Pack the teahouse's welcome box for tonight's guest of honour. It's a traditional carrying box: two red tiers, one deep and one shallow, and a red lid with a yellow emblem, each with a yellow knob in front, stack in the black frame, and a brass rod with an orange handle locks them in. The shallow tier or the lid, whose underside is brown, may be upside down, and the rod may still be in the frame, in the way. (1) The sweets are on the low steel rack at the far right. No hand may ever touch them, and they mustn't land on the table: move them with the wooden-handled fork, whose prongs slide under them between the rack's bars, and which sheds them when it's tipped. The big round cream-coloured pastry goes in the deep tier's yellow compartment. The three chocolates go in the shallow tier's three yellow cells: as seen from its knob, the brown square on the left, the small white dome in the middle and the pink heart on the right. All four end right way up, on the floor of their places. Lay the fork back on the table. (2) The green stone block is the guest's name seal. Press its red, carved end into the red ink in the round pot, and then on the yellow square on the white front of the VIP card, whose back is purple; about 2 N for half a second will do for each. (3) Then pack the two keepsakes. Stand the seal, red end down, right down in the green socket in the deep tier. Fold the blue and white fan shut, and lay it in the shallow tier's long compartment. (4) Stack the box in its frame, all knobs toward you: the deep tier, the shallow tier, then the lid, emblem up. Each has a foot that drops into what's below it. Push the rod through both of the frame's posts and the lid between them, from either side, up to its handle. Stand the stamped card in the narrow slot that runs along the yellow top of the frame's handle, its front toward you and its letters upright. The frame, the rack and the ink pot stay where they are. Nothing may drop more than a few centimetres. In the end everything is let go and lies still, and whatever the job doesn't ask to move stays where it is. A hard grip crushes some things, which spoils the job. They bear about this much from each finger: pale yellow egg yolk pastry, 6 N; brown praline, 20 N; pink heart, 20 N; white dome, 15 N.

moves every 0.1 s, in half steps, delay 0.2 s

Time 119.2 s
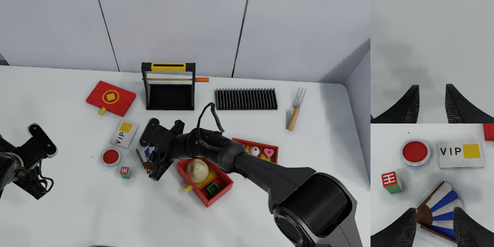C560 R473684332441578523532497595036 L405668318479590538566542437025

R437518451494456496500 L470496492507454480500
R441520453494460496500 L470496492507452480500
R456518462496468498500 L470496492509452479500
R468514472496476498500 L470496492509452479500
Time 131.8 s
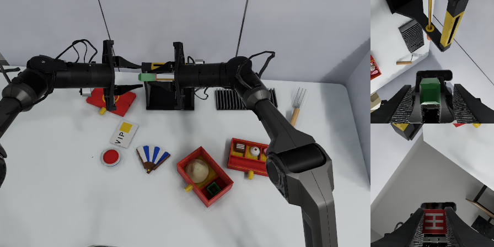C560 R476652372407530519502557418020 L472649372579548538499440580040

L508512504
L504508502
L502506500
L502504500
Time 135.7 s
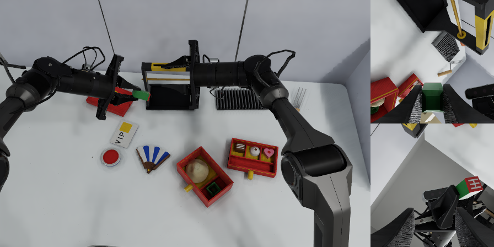C560 R485649370406530519501558418040 L468661365571565525540433562019

L474534469520534531490
L476534469520534531490
L476534469520534533490
L476534471520534533490
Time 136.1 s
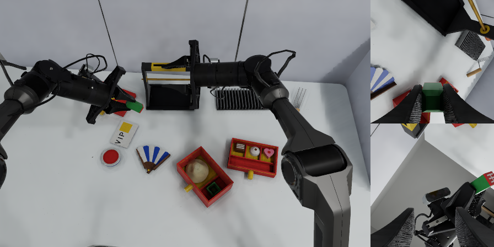C560 R485649370406530519501558418040 L463666360564574520561435546019

L474534471520532533490
L473534475522532533490
L473534477522532533490
L473532479522532533490
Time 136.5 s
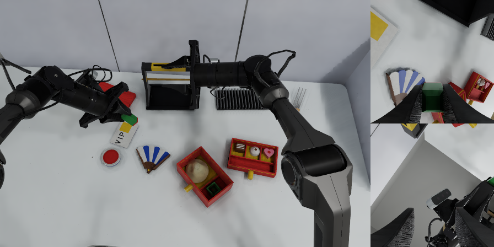C560 R485649370406530519501558418040 L460672354554583517578444526019

L473532479522532533490
L473532479522532533490
L473532479524532533490
L473532481524532531490
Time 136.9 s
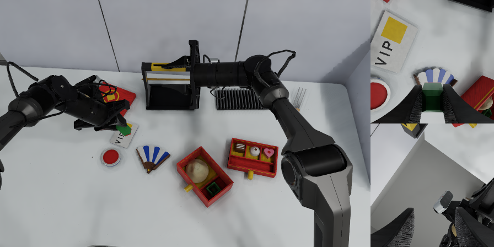C560 R485649370406530519501558418040 L456677350542589517590456505019

L473530481524532531490
L473530481524532531490
L475528483522530531490
L481518491517522523490
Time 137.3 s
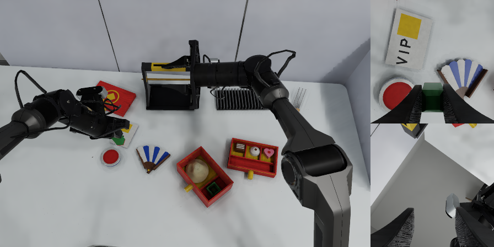C560 R485649370406530519501558418040 L452683345529593521595474482019

L484516495515520521490
L486514495515518519490
L486514493515518517490
L490510497513514513490
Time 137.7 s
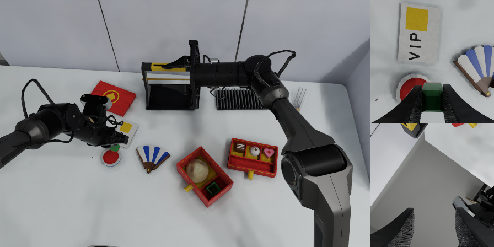C560 R485649370406530519501558418040 L449686343522594524594485471019

L490508499511512511490
L490508501511512511490
L490508499511512513490
L492506500509510510490
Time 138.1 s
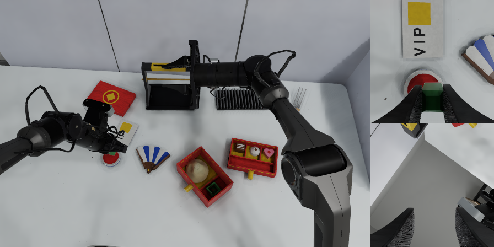C560 R485649370406530519501558418040 L448688341518595527593492464019

L494504500508508508490
L494504500508506508490
L496502502506504506490
L498500504506502504490
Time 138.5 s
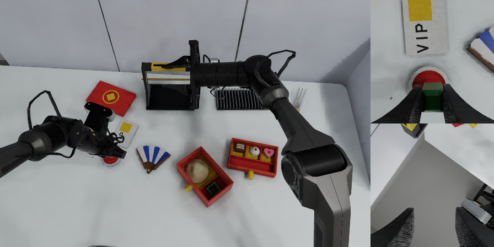C560 R485649370406530519501558418040 L447689340515595529591498458020

L498498506
L500498506
L500498506
L500498504
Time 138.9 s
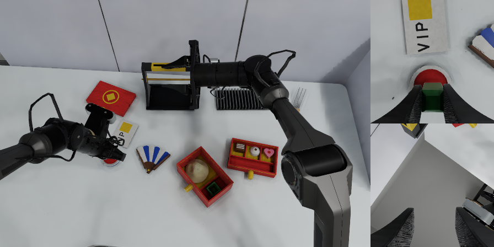C560 R485649370406530519501558418040 L446690340514594530590500457020

L500498504
hold
hold
hold
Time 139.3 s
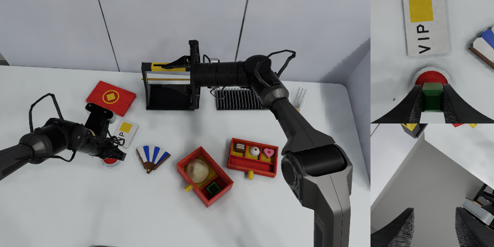C560 R485649370406530519501558418040 L446689340514594531590501457020

hold
L496510500
L494518498
L494518498
L494520498
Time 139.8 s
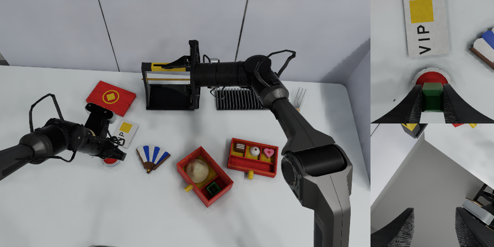C560 R485649370406530519501558418040 L446690340514594532591501457020

L496524498
L496528498
L496524498
L496524498
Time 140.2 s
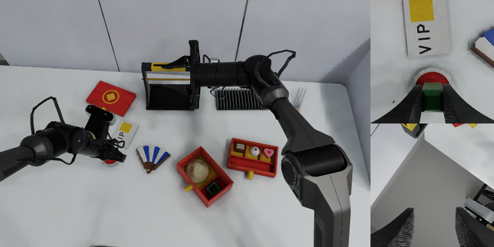C560 R485649370406530519501558418040 L446692340514593533590501457020

L496524498
L496522498
L496520498
L496516498
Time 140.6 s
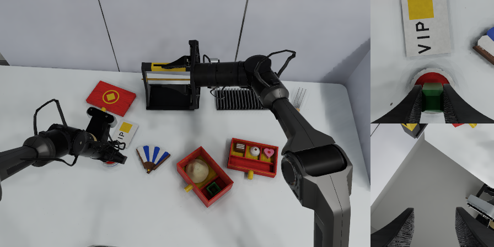C560 R485649370406530519501558418040 L446694340514593533590501457020

L496514498
L496512496
L496512496
L496512496
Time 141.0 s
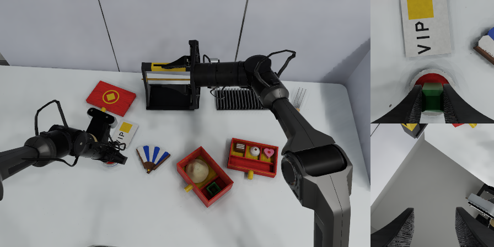C560 R485649370406530519501558418040 L446694340515593533590501457020

L496512496
L496512496
L496510496
L498510496
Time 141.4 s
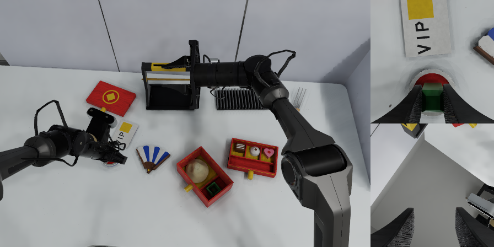C560 R485649370406530519501558418040 L446694341515593533590501457020

L496512496
L496510496
L498510496
L498510496
L496510496
L496510496
L498510496
L498510496
L496510496
L498510496
L498510496
L498498500
L500486502
L500478504
L500470506
L502466508
L503462510
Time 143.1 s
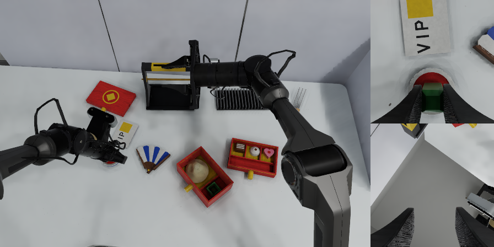C560 R485649370406530519501558418040 L446694340514594530590500457020

L503452510
L503442510
L505440522502498500490
L510440532
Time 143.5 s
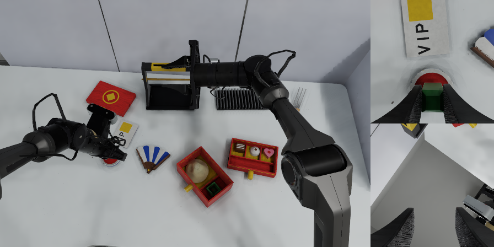C560 R485649370406529519501558418040 L447689341514594530590500457020

L515448553504494500490
L519462565502492500490
L520484571500490500490
L519498565500492500490
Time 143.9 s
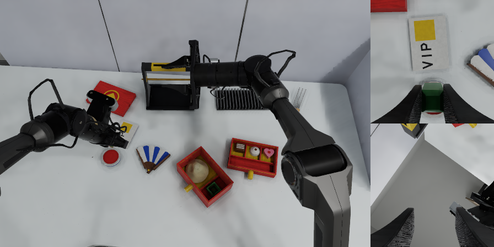C560 R485649370406529519501558418040 L449683351514594531592500460020

L517504557500494500490
L512498537
L510498530502496502490
L507498526
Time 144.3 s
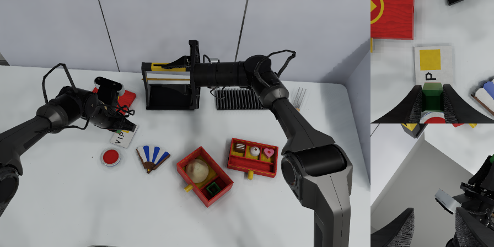C560 R485649370406529519501558418040 L452686359513594531593500462020

L509498526
L509496524
L509494520502498500490
L509492514
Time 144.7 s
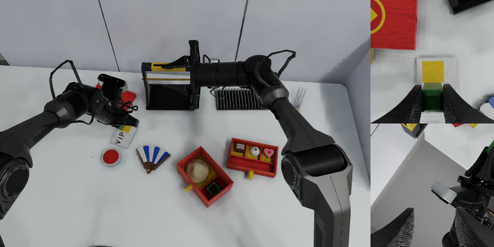C560 R485649370406529519501558418040 L453688363512594531593500464020

L507492512
L507492514
L509494516
L507492512
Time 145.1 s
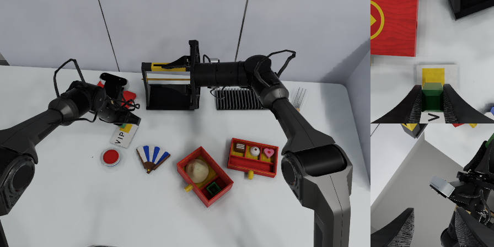C560 R485649370406529519501558418040 L453690365512594531594500465020

L506488508
L504484504
L504482504
L504482504
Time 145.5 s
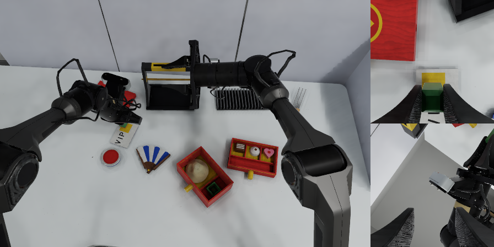C560 R485649370406529519501558418040 L453691366512594531594500465020

L504482504
L504484502
L504486502
L502488502
L500490502
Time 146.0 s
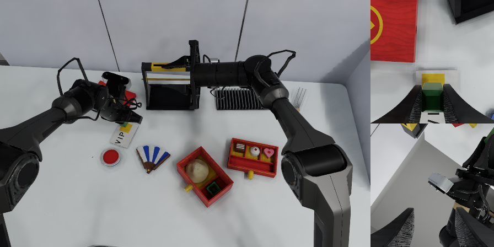C560 R485649370406529519501558418040 L454690366511594531594501465020

L500494502
hold
hold
hold
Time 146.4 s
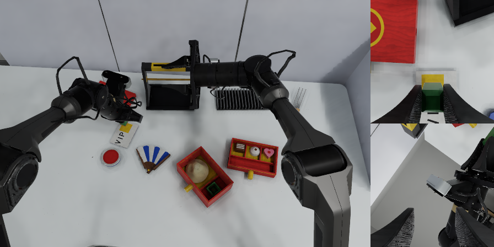C560 R485649370406529519501558418040 L454689366511594532594501465020

L498510498504498498490
L498522496506498496490
L496530498508498496490
L496530500508498496490
L496526502506498498490
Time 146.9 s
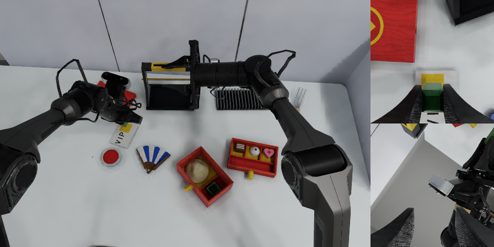C560 R485649370406529519501558418040 L454691365512593534594501465020

L496522502
L496522500504498498490
L496528500
L496530498
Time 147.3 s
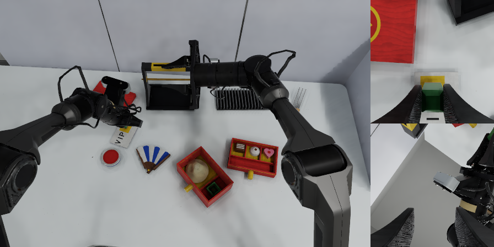C560 R485649370406529519501558418040 L454693366513592537594501465020

L496526500
L496526498
L496522498
L496520498
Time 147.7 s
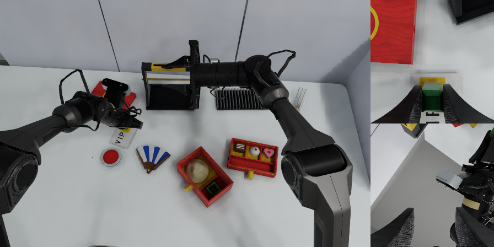C560 R485649370406529519501558418040 L454695366514591538594501465020

L496518498
L494518498
L496518498
L496514498
